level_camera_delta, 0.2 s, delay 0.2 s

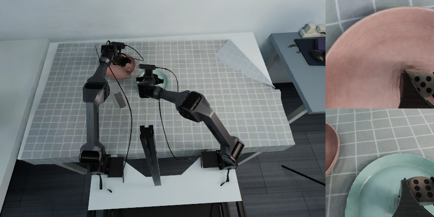R -75 863 646, 11 61 79, 99 -1 -12, 25. L -267 910 779, 6 92 39, 99 1 -17, 26. Camera 937, -2 89 46, 100 2 0

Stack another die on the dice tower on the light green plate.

R498500500500501500497 L500476496501498500474
